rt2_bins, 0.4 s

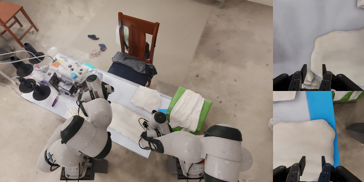R 155 -117 74, 5 10 -99, -56 -82 -11, 38. L 364 222 80, -8 -8 -99, -56 -82 11, 38. Camera -145 -40 1288, 46 1 -89, -1 -100 -2

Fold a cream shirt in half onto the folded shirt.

0 128 128 128 128 128 128 146 128 129 128 128 128 128 146
